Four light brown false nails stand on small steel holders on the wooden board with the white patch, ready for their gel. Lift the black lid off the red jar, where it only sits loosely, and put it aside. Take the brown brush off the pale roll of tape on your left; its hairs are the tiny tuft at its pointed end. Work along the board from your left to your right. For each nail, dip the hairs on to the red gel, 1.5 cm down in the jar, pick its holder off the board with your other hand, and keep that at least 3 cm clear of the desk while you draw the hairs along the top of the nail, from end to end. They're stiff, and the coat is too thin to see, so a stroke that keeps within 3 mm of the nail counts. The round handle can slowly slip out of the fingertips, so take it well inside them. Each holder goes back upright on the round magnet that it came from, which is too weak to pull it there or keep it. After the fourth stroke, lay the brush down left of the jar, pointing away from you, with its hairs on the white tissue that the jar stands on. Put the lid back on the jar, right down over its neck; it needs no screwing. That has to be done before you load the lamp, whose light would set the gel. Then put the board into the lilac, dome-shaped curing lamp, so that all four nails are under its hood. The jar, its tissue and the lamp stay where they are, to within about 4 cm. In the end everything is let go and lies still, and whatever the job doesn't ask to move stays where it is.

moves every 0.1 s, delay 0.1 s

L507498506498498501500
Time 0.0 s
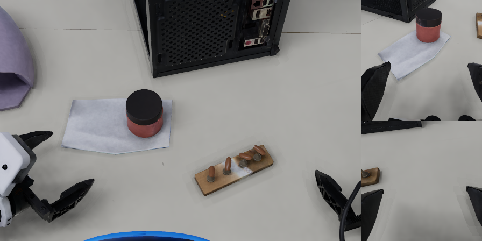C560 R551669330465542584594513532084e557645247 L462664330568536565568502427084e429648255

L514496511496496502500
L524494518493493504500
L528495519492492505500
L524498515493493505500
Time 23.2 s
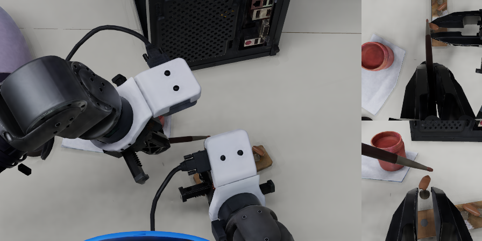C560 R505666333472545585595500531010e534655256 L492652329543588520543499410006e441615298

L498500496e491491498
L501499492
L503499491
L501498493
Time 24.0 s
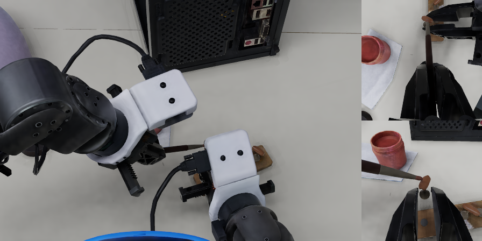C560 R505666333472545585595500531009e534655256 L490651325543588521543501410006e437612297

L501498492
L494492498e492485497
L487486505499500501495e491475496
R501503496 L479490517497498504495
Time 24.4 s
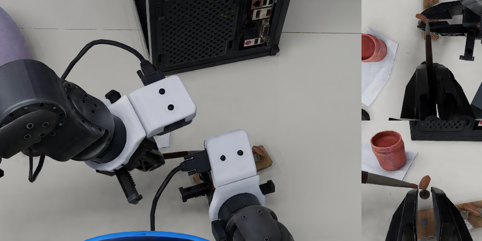C560 R505666333472545585595500531009e534655256 L489649324542588522543502410006e436610296

R502507492 L478498524494498506495
R503508491 L473502531496496508495
R502507491 L472502533496497508495
R502507492 L471502534496497509495
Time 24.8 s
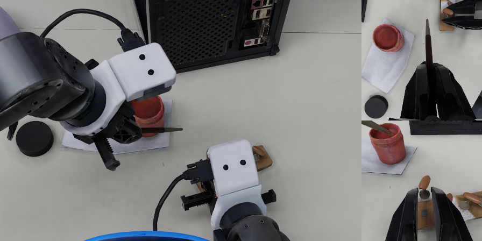C560 R506668331472545585595501530009e535655253 L483647331537591517544499410006e437602297

R502508492 L471502534497497509495
R502509494 L475507527498497507495
R502510495 L479512522499497506495
R502510497 L486508514500498504495
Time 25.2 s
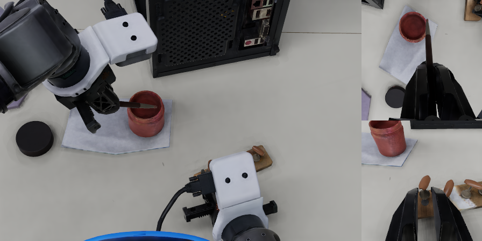C560 R506671328472545585595501530009e536655250 L476649340529595514546499411006e441599298

R501510498 L492504508
R501507499 L494501504
R501505499 L496500503
R501503498500500499514 L497500502
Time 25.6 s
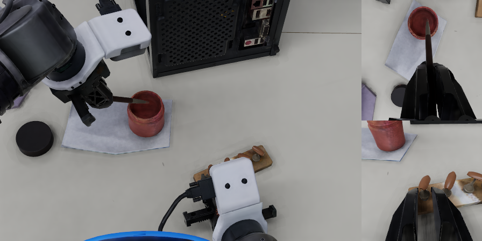C560 R507673328472544585595501530009e536655248 L474650343527595514546500411006e443600299

R501502498500500498507 L497500502
R501502498 L498500502
R501502499 L498499501
R501502499 L499499501
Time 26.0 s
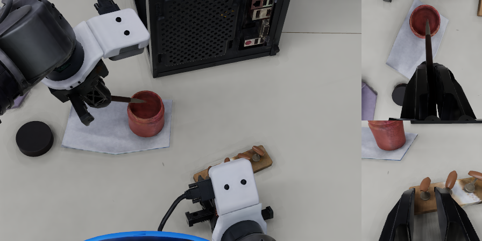C560 R506673328472544585595501531016e536655248 L473651343526596514547500412006e443600299

R501502499
hold
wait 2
R502498494
R504496488
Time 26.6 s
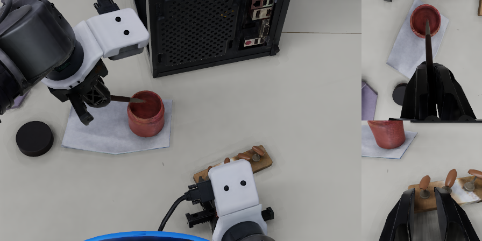C560 R507673327473545585595500531016e537655248 L473651343526596514547500412006e443600299

R508495491500498501500
R510495498500496501500
R511497502500495501500
R507497502500497502500
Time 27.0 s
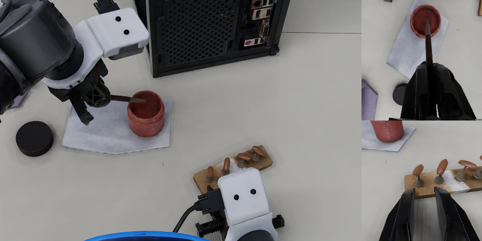C560 R510673325471546584594499534016e540654245 L473651343526596514547500412006e443600299

R506497503501498502500
R506497503501497502500
R509498504501497501500
R509498504500497501500
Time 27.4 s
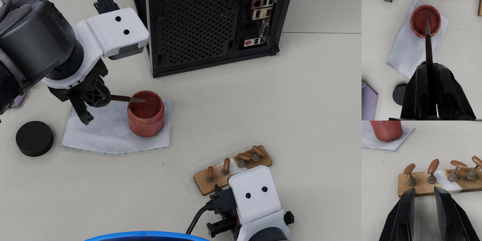C560 R512673325467546583593499538016e542653246 L473650343526596514547500412006e443600299

R506498504
R503498503
R502498502
R502497502
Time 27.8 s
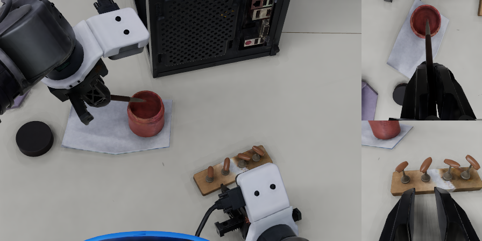C560 R513673325465546581592499540016e544652246 L473650343526596514547500412006e443600299

R502497502
R501497502
R501498502
R501498501
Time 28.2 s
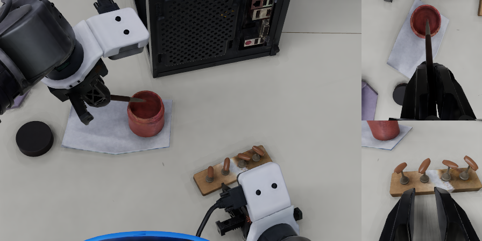C560 R514673326465546582592500539016e544652246 L473650343526596514547500412006e443600299

hold
hold
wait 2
R497501506 L501505500
R494503511 L502510501
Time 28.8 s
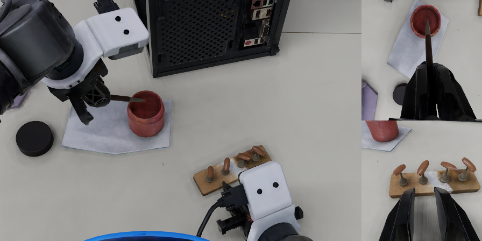C560 R514672326465545582592500539016e544652247 L473651343526596514547500412006e443600299

R493506513 L502513501
R494508510 L504514501
R496505506 L504514502
R498503502 L505514502
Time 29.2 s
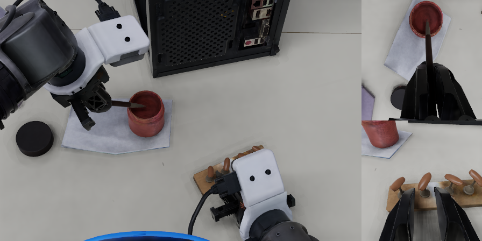C560 R512673330464545582592501540016e543653250 L473655343526596513547500412006e443602299

R498502500500500500484 L503509501
R498502500500499500484 L502505500
R499502500500499500492 L502503499
R499502500500500499492 L502503499
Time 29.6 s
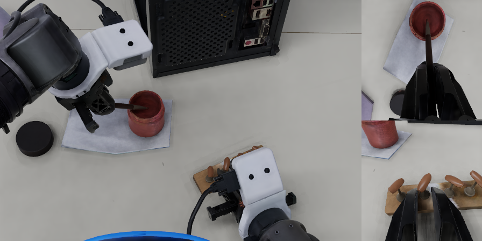C560 R512674331464545582592501540010e543653251 L474657344526596514547500412006e444603300

R500501500500500499492 L502503498
R500501499 L502492498
L502481498
R500494499 L508474494501500498495
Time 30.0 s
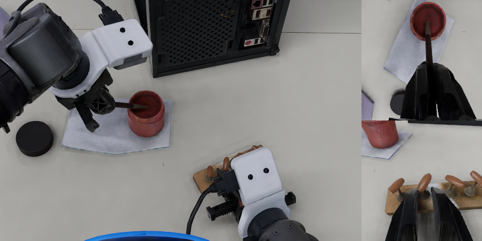C560 R512674331464545582592500540010e543653251 L474655344526595515547501412006e444603300

R500486499 L514475489502500496495
R498481502 L527484480502502492495
R498479506 L534491477503503491495
R499484506 L531496479503503491495
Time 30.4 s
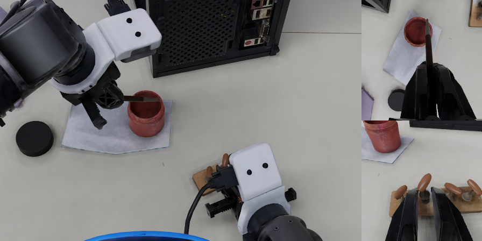C560 R511670331464546581591500541010e543653253 L479649341530594517547501412006e442600299

R498489507 L528497481503502492495
R497493508 L525496485503502493495
R496494508 L522497486503502494495
R498497507 L520497488502503494495
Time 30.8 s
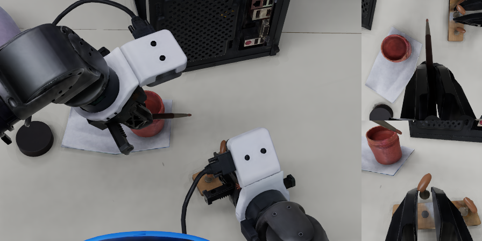C560 R510666333464545582591499541010e542653256 L487649335538590520545501411006e440604298

R498498506 L517497489502503495495
R499498504 L511497492501502497495
R500498502 L510499495
R500498502 L510502498
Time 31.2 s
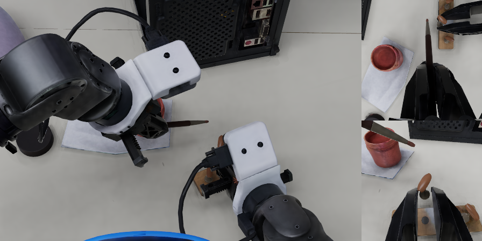C560 R510666335464546581591499540010e541653258 L491648332542588522544501410006e440606299

R500497502 L510503499
R500497502 L508503500500500498495
R500497501 L508504500
R500498501 L508503499
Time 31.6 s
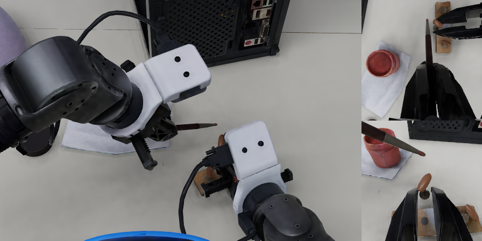C560 R510666335464546581592500540010e541653258 L494650332542588521543501410006e442607299

L506500500e501496500
L504499499e499495500
L503499498
L502499498
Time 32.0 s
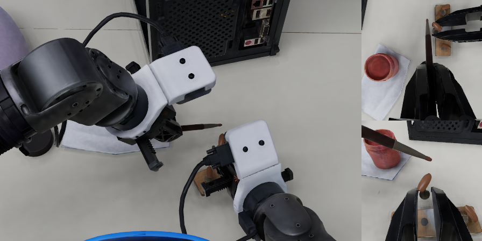C560 R510666335464545582592500540010e541653259 L495650332543588522543501410006e442607299

L501498499
L501498500
L502498500
L501498500
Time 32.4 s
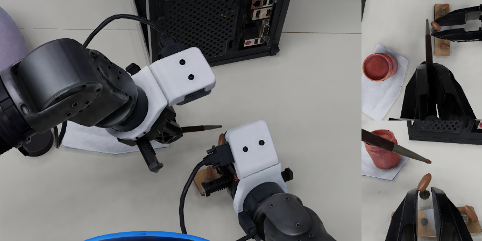C560 R510666335464545582592500540010e541653259 L495650332543588521543501410006e442607299

hold
hold
hold
L501503498
L501505497
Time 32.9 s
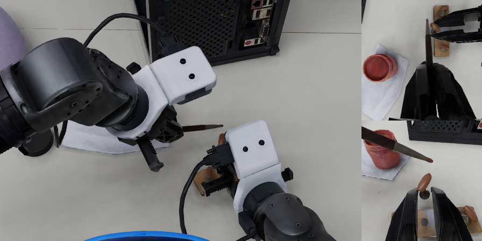C560 R510666335464545582592500540010e541653259 L496650332543588521543501410006e442607299

L500505495
L500504493
L500503492
L499503491
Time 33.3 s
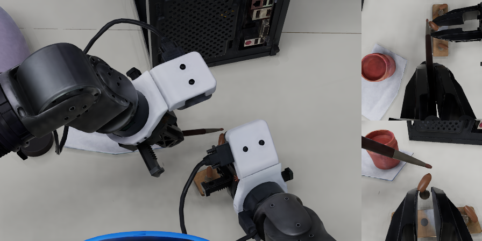C560 R510666335464545582592500540010e541653259 L496651331544587522543501410006e442608299

L499503491
L499503491
L499503491
L498504491
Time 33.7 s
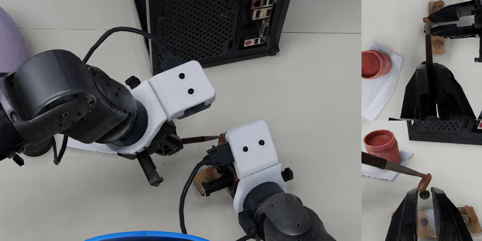C560 R510666335464545582592500540010e541653259 L495652328544587522543501410006e440609299

L498504491
L499504491
L495496494e494492497
L490489497498500501495e492485497
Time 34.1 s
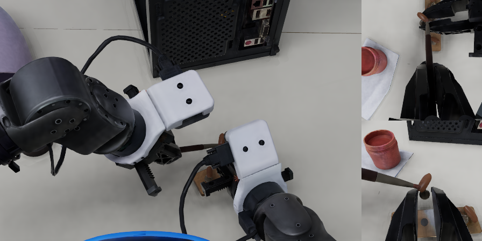C560 R510666335464545582592500540010e541653258 L495652326544587522543501410006e439609298

R502506493 L480491508497500504495
R505512487 L475498515494499506495
R504511489 L476502517497498507495
R503509493 L472503520497497508495
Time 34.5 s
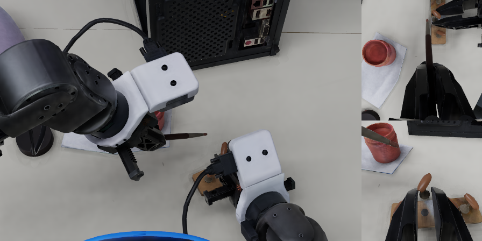C560 R511668333464545582592501539010e542653255 L489648329541589520543500410006e438603297

R502511494 L470502522496498508495
R503513493 L473500523497497507495
R502512496 L469503524497497508495
R502512498 L471503523496498508495
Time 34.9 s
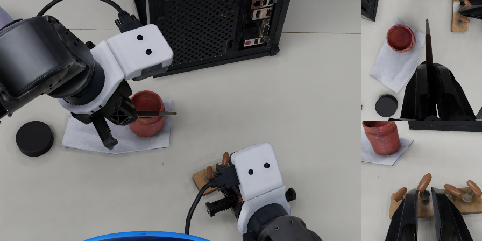C560 R511671331464544582592501540010e542653252 L481647336534593517545500411006e439599298

R502511498 L473503521498498507495
R501508498 L481508514499498506495
R501506497 L485512509499499504495
R501505497499500499514 L491510506499499503495
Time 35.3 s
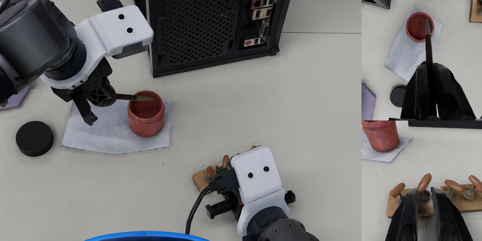C560 R511672331464544582592501540010e542653251 L475648342529595515546500411006e442598298

R501504498499500499507 L493507503499499503495
R501505498 L496504501
R501504498 L496504500
R501503498 L496503501
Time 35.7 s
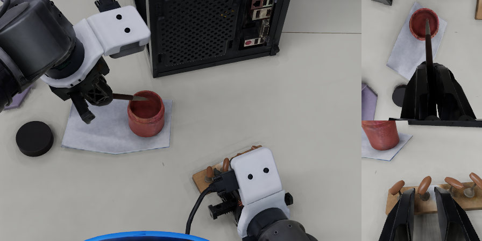C560 R511673331464544582592501540016e542653251 L474650343527595514547500412006e443599299

L497503501
L497502500
L498501500
L499501499
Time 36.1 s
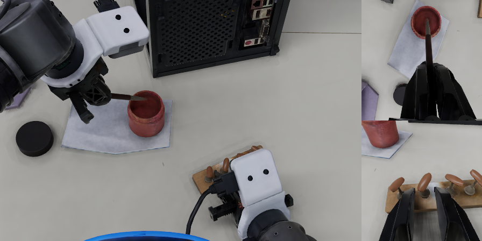C560 R512674330464545582592501540016e543653250 L473650344526595514547501412006e443599299

R503498495
R505496489
R509495492
R511495498
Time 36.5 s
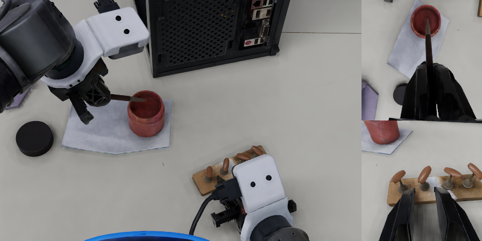C560 R513673328465545582592500540016e544653249 L473650343526596514547501412006e443599299

R511496502
R508497501
R508497503500502501500
R508498503
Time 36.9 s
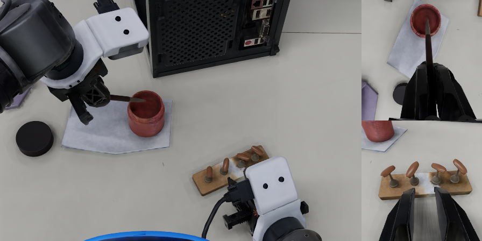C560 R516673328465546582592500540016e545652247 L473650343526596514547500412006e443599299

R509499503
R509498504
R507499503
R504498503
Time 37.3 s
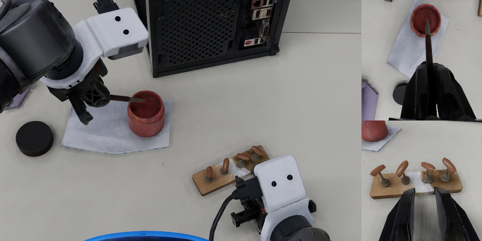C560 R519673328466546582592500539016e546652248 L473650343526596514547500412006e443599299

R501498502
R501498502
R501498502
R501498502
R501498501
hold
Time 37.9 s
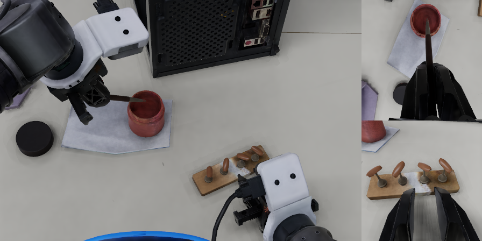C560 R519673328466546582592500538016e546652248 L473650343526596514547500412006e443599299

hold
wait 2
R497501506 L501505501
R494502512 L502510502
R494506513 L502513502
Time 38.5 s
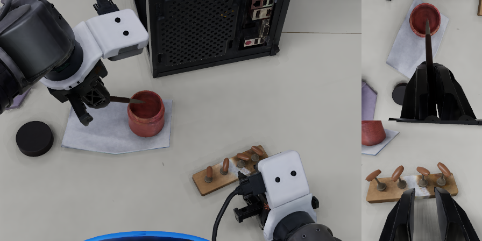C560 R519672330465545582592500538016e546652249 L473652343526596513547500412006e443599299

R494508510 L503513503
R496506505 L503512503
R498504502 L504512503
R499503500500500499484 L503507503
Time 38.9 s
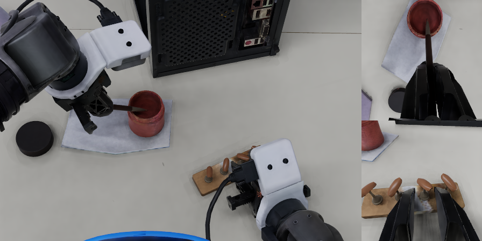C560 R517673333465545582592501539016e545652253 L474656343526596513547499412006e444602300

R499502500500500500484 L502504502
R498502500500500500492 L501503500
R498502499500500500492 L500503500
R499501499500500499492 L500503500
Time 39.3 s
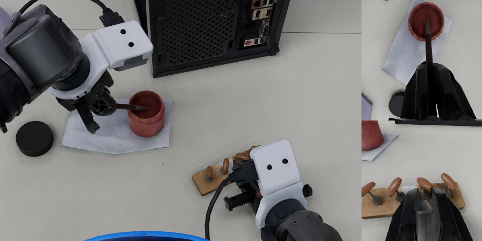C560 R517673334465545582592501539010e545652253 L474657344527595514547500412006e444603300

L500492500
L500481499
R500494499 L508474495501500498495
R500486499 L516474490503500496495
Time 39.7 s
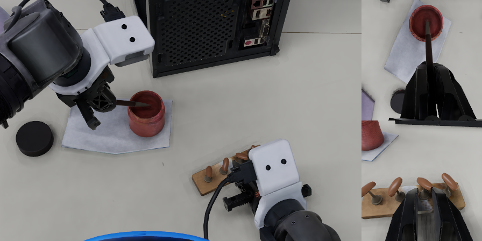C560 R517673333465545582592500539010e545652253 L474654344526595514547500412006e444601300

R499481503 L528484483504502492495
R499480506 L536492480505503491495
R499485506 L532496483504503492495
R498490507 L530496485504503492495
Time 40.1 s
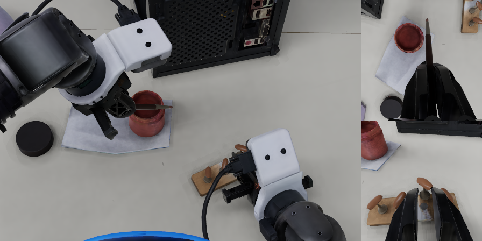C560 R516668334465545582592500539010e545652255 L482650339533593517546500411006e442601299

R498493508 L526496488504502493495
R498495508 L525497488503502493495
R499498507 L521496491503502495495
R499498506 L517497492502502495495
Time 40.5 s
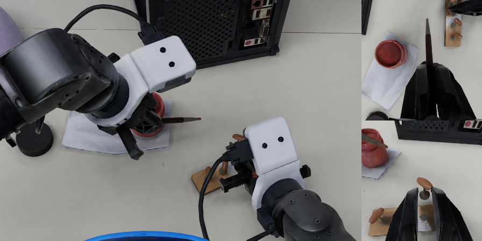C560 R515666337465545582592499539010e544652258 L490651334539590520545500411006e441604299

R499499504 L511497494502502497495
R500499502 L510498498501501497495
R500499502 L510499500
R500498502 L510501501
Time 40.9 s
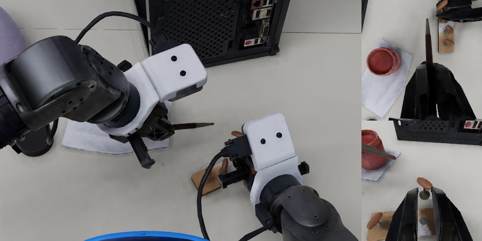C560 R515666338466546582592500539010e544652260 L493651333542588521543500410006e442606299

R500498502 L510501502
R500498501 L510501502
L508500502
L505499502
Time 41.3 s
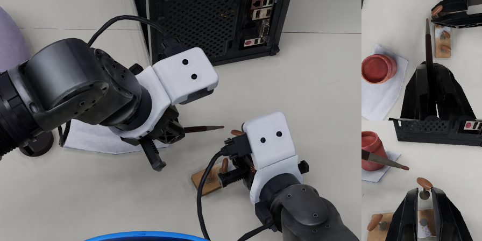C560 R515666338466545582592500539010e544652260 L496652333543588520543500410006e444607300

L503498501
L502498500
L502498500
L502498500
L502498500
L502498500
L501498500
hold
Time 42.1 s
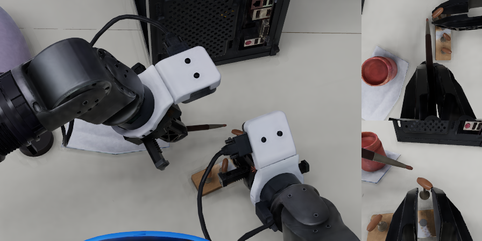C560 R515666338466545582592500539010e544652260 L497652333543588521544500410006e444607300

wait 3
L503502499
L505503497
L507502496
L507501495
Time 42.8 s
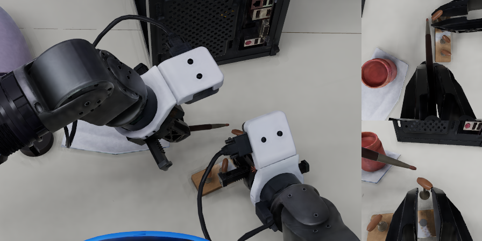C560 R515666338466545582592500539010e544652260 L498652333543587521544500410006e445607300

L507500495
L506499495
L505499495
L506499496
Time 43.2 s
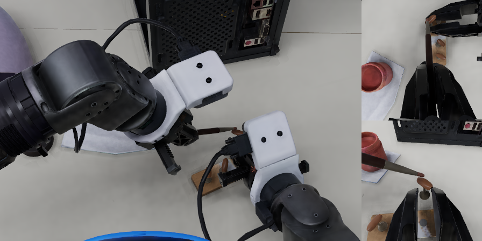C560 R515666338466545582592500539010e544652260 L500652332544587521544500410006e446608300

L507500496
L507500496
L506499496
L505499496
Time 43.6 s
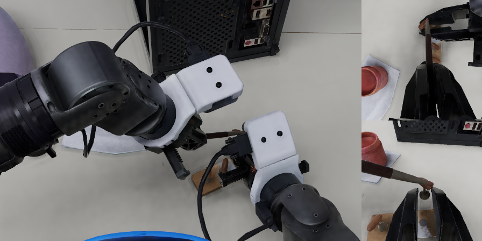C560 R515666338466545582592500539009e544652260 L503652330544587521543500410006e447608301

L497493498
L488487500499500501495
R501502495 L475488506498500504495
R503504490 L468495510497500506495
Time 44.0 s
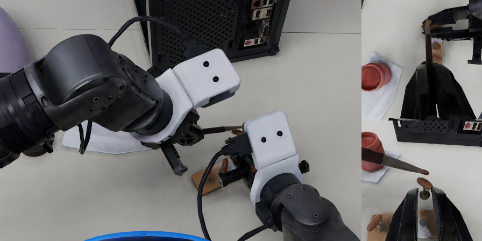C560 R515666338466545582592500539009e544652259 L501649331543588521544500410006e447606301

R503504489 L469501513497499507495
R503504491 L466503515497498507495
R502507491 L464502517497498507495
R501508492 L465502517498498507495
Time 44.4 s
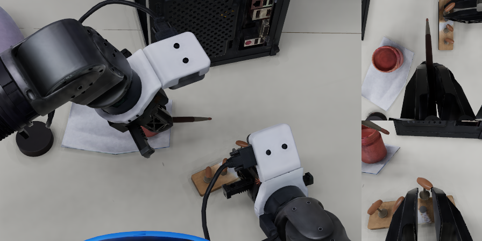C560 R517668334466546582593501538009e544652256 L491648334538591518544499410006e444601300

R500508496 L464503517497498507495
R500511498 L461502518497497508495
R501511499 L463502517498497508495
R500511499 L471507514499497506495
